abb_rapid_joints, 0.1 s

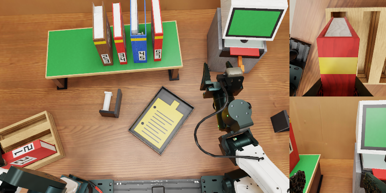R joints 16 60 17 42 13 0, 344 -193 253, 100 5 -1, 5 -100 1, 66. L joints 65 83 72 -80 0 -46, 97 463 183, 0 -2 -100, 93 37 -1, 26. Camera 16 22 931, 34 1 -94, -3 -100 -2
T_ROB_R: MoveAbsJ [16.1,60.4,17.2,42.4,12.8,-0.4], vmax, fine, tool0;
T_ROB_R: g_MoveTo 66.2;
T_ROB_L: MoveAbsJ [65.4,82.8,72.1,-80.3,0.1,-46.1], vmax, fine, tool0;
T_ROB_L: g_MoveTo 26.0;

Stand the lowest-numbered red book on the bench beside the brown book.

T_ROB_R: g_MoveTo 66.0;
T_ROB_L: MoveAbsJ [64.6,80.7,82.7,-88.2,1.4,-45.1], vmax, fine, tool0;
T_ROB_L: g_MoveTo 0.0;
